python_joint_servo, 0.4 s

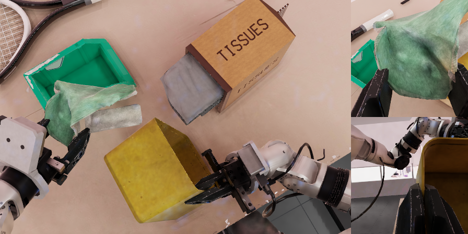R joints -10 -42 34 -16 55 -19 54, 171 5 180, 1 92 39, 100 2 -7, 3. L joints -58 65 -5 -6 -63 68 -39, 333 114 245, 51 -75 -43, -79 -60 12, 47. Camera 140 46 840, 22 -11 -97, -45 -89 0
right.servo_j([-0.178, -0.727, 0.594, -0.285, 0.958, -0.324, 0.948])
right.gripper.move(0.003)
left.servo_j([-1.006, 1.137, -0.093, -0.102, -1.098, 1.191, -0.673])
left.gripper.move(0.047)

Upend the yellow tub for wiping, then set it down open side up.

right.servo_j([-0.151, -1.064, 0.465, -0.660, 1.051, -0.154, 0.774])
right.gripper.move(0.000)
left.servo_j([-1.149, 0.965, -0.227, 0.066, -0.973, 1.229, -0.458])
left.gripper.move(0.010)
